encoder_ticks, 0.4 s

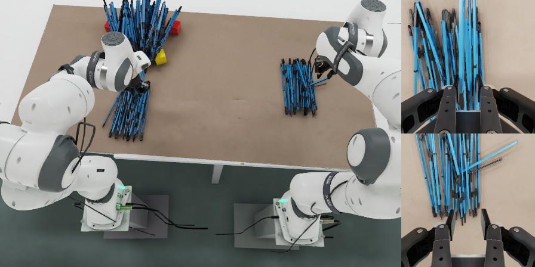R joints -1 -13 -6 -131 -2 117 -3, 469 -452 174, 0 0 -100, -1 -100 0, 37. L joints 1 -22 -22 -152 -11 133 -3, 386 301 83, 1 0 -100, -10 -100 0, 26. Camera -188 -4 1097, 38 2 -93, 7 -100 0
2036,1896,1983,558,2021,3378,2011,37,2065,1801,1795,317,1925,3558,2016,26

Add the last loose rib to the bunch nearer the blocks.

2036,1896,1983,558,2021,3378,2011,38,2092,1713,1877,201,1909,3590,2100,0
